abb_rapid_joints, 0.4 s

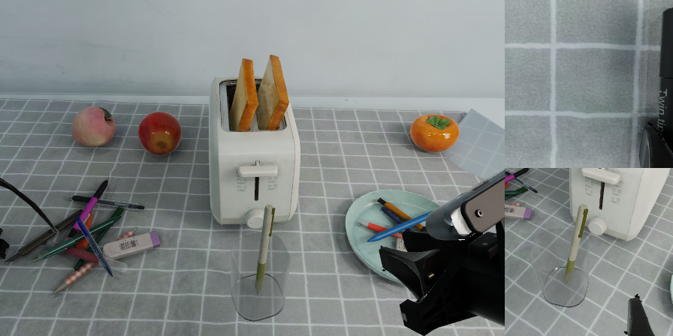R joints 35 58 -29 -18 7 17, 261 -130 195, 71 44 -55, 53 -84 2, 27. L joints 20 108 -59 -13 32 27, 363 397 18, 25 0 -97, -1 -100 0, 9. Camera 16 29 525, 74 -3 -67, -1 -100 3
T_ROB_R: MoveAbsJ [34.6,57.7,-28.7,-17.9,7.4,16.9], vmax, fine, tool0;
T_ROB_R: g_MoveTo 27.1;
T_ROB_L: MoveAbsJ [19.5,108.2,-59.3,-12.6,31.5,27.4], vmax, fine, tool0;
T_ROB_L: g_MoveTo 9.5;

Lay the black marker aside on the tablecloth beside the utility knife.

T_ROB_R: g_MoveTo 28.1;
T_ROB_L: MoveAbsJ [19.3,108.9,-59.2,-12.3,31.2,26.9], vmax, fine, tool0;
T_ROB_L: g_MoveTo 4.8;
